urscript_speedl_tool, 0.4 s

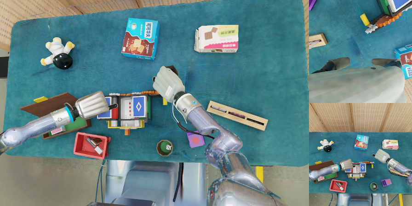R -76 717 140, 8 99 15, -85 -2 53, 44, tips -7 94 120, -20 138 141, -25 92 89, -46 87 89, -60 89 72. L -360 776 63, 0 96 -29, 94 10 33, 60, tips 30 88 123, 48 146 135, 43 85 81, 56 87 66, 71 88 55. Camera 906, -19 98 10, 98 19 0

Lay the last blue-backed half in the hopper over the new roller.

speedl(in_tool([0.000, 0.000, 0.000, 0.00, 0.00, 0.00]), a=5) # right
rq_move(152) # right
set_thumb([0.000, 0.000, 0.000]) # right
set_index([0.000, 0.000, 0.000]) # right
set_middle([0.000, 0.000, 0.000]) # right
set_ring([0.000, 0.000, 0.000]) # right
set_little([0.000, 0.000, 0.000]) # right
speedl(in_tool([0.002, 0.003, 0.008, 0.00, 0.00, 0.00]), a=5) # left
rq_move(149) # left
set_thumb([0.000, 0.000, 0.000]) # left
set_index([0.000, 0.000, 0.000]) # left
set_middle([0.000, 0.000, 0.000]) # left
set_ring([0.000, 0.000, 0.000]) # left
set_little([0.000, 0.000, 0.000]) # left
